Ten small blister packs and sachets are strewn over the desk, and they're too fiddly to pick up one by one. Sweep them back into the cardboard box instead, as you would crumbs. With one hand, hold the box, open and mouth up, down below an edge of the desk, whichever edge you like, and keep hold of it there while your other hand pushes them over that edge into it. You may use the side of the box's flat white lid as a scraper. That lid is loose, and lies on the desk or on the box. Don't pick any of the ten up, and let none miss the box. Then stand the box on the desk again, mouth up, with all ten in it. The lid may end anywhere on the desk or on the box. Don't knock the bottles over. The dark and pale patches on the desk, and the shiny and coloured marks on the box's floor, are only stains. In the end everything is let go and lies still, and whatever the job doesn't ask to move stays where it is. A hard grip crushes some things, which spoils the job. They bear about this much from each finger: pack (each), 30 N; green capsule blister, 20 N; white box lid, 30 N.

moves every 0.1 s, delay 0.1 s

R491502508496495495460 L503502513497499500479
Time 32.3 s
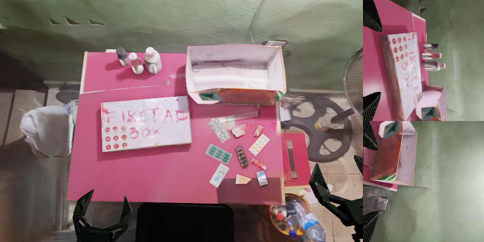C577 R588662268482529594598499519095e574680142 L442696247517527595598502481095e425640109

R483504516491490491460 L507503526495498500479
R479501521491487488460 L511497534496498500483e475535522
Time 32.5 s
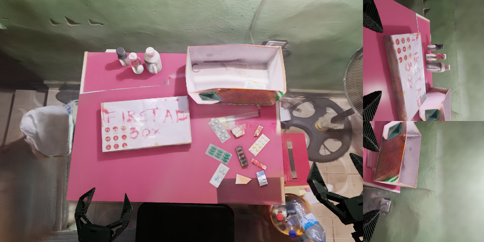C577 R585664270479534591597497524085e579679145 L442699250516532593598502483087e424643110

R479499522491486487466e562476545 L511497535496498500492e469539529
R478501521490487488483e559470550 L513496535496499500500
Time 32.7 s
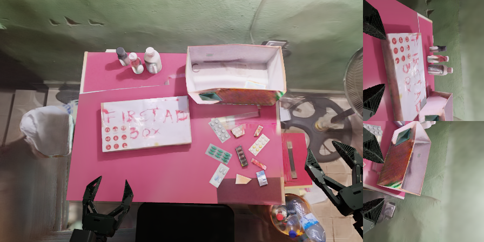C577 R581665274473543586594492533056e591676153 L444700256513536592599501486075e421651115

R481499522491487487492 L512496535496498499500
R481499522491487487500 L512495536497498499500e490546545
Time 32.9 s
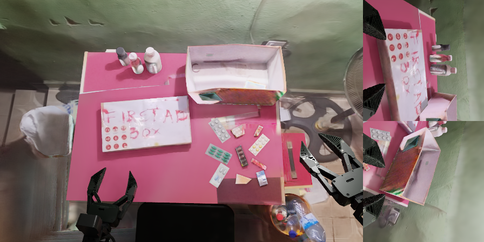C577 R577666278469552580590488542046e603670163 L446701262512541591599501487075e418659121

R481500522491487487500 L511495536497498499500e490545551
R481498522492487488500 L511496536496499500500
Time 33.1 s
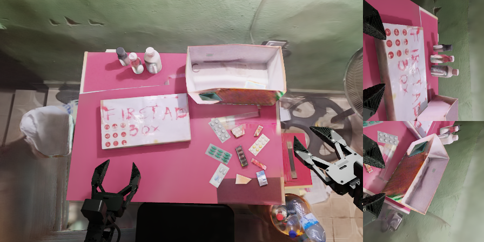C577 R572667282467561572584485552044e611662174 L448701268510544589599500489075e417669130

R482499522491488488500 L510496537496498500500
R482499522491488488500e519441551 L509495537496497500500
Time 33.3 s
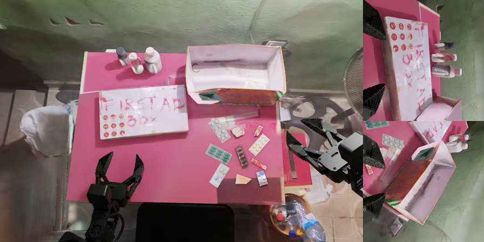C577 R568668286465568564578483560044e616654185 L450702274509548587600500490075e419677141

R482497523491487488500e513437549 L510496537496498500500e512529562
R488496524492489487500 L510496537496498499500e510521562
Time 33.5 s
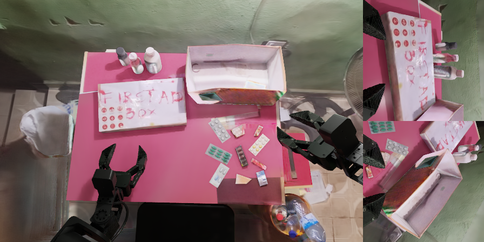C577 R563670289465576554570483569044e619643195 L453702281507552585600500492075e423684152

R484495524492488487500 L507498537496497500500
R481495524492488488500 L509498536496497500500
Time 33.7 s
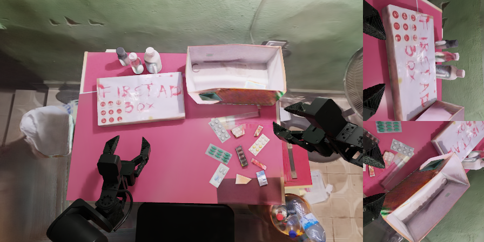C577 R561671293467583545562483576044e619634204 L454703287505556583600500494075e426688164

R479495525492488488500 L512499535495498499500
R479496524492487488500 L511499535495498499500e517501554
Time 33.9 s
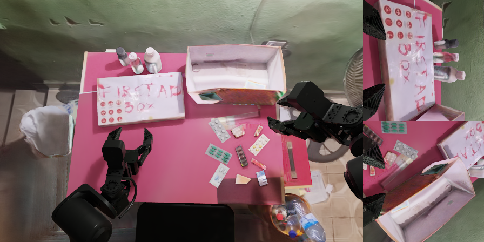C577 R557672297471589536554485583044e615626214 L456704294503559581600500496075e432690175

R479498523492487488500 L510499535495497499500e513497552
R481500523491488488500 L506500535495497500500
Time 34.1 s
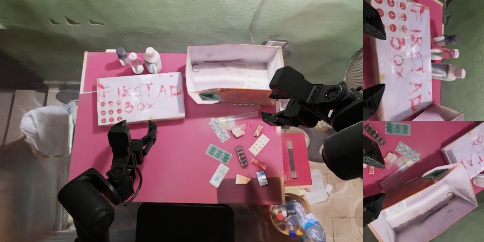C577 R553672301475593527545487588044e610619223 L459704300502562578600499498075e436690185

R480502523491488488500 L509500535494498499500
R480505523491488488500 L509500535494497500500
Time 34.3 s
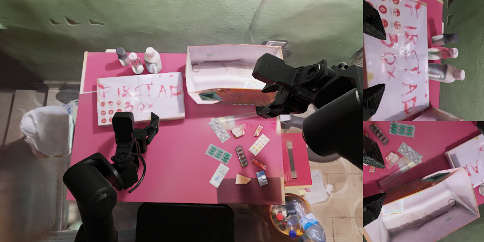C577 R549673306480596517536491593044e603613230 L460705307500566575600500500075e440689194

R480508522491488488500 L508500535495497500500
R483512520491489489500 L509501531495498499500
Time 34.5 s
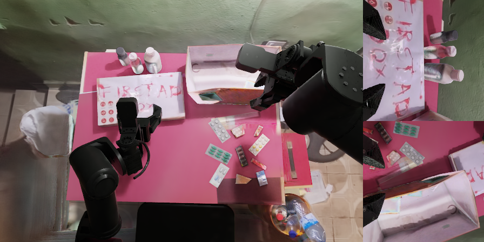C577 R546675310486599508527495596044e594609237 L462705313498569572600500502075e442687203

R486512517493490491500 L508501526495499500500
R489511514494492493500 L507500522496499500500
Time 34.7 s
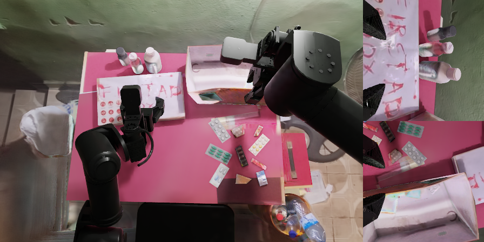C577 R543678314493600501519500598044e584607242 L463706319497572569600500504075e442684210

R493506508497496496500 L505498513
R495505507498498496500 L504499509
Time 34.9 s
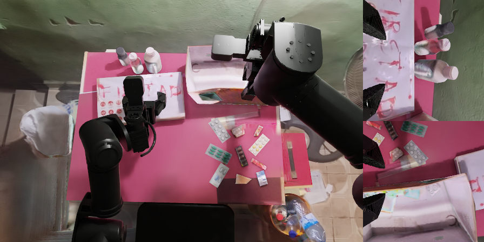C577 R541680316497600497514503599044e577607245 L465706323497573568600500505075e442682215

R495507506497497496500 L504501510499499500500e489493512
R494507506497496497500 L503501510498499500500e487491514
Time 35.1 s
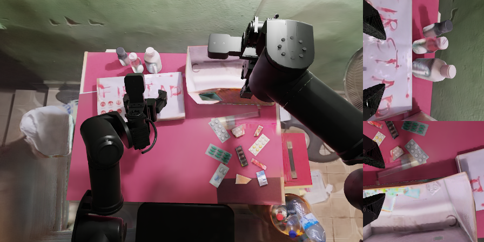C577 R540680318500600495513505599044e574608246 L466706324497574567600500505075e442681216

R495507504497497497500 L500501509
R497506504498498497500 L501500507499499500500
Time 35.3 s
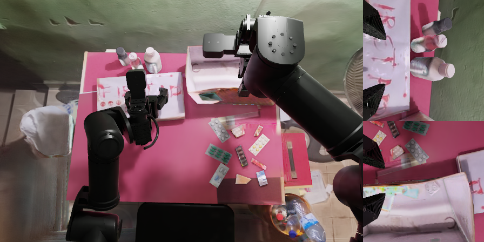C577 R539682319502600493510507599044e569608247 L466706326496575566600500506075e440679219

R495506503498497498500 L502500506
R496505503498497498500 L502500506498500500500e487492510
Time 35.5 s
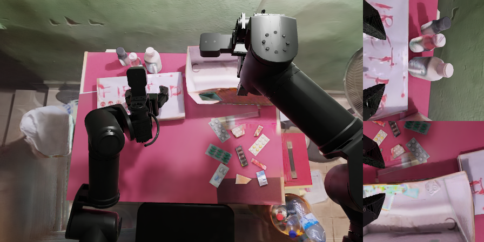C577 R539683320504600492508508599044e566609248 L466707327496575566600500506075e439678220

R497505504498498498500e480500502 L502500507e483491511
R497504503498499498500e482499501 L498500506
